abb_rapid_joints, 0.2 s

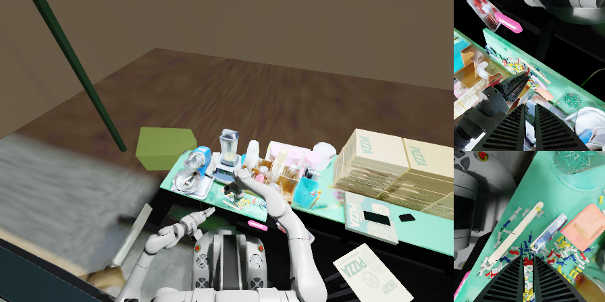R joints 9 -5 -124 -50 38 -27 61, 620 -46 23, 6 2 -100, 98 18 6, 14. L joints 102 44 -14 -137 68 -47 -37, 483 115 160, 66 -54 -52, 16 78 -61, 15. Camera -47 35 1247, 68 -1 -73, -1 -100 1
T_ROB_R: MoveAbsJ [9.3,-4.5,-123.8,-50.3,38.1,-26.6,60.6], vmax, fine, tool0;
T_ROB_R: g_MoveTo 13.6;
T_ROB_L: MoveAbsJ [101.9,44.1,-14.3,-136.6,67.6,-46.8,-36.9], vmax, fine, tool0;
T_ROB_L: g_MoveTo 14.6;

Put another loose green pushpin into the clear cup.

T_ROB_R: MoveAbsJ [9.9,-3.9,-125.0,-50.0,39.4,-26.1,60.0], vmax, fine, tool0;
T_ROB_R: g_MoveTo 15.0;
T_ROB_L: g_MoveTo 14.9;
